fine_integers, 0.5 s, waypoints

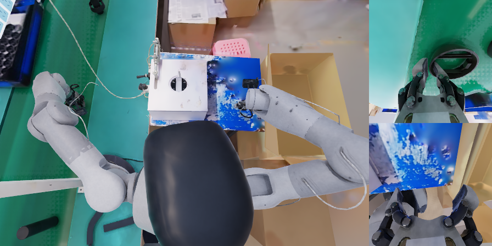R 376 -315 140, 27 -16 -95, -9 -99 14, 125. L 428 609 25, 1 0 -100, -43 90 0, 12. Camera 48 3 960, 28 0 -96, 1 -100 0
37601,-31525,13983,29605,-1065,4144,12515,42812,60916,2476,-6834,30593,-17,1217

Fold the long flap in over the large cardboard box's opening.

37183,-32957,9816,29699,-1097,3931,12586,42794,60925,2446,-6933,30520,-109,3410
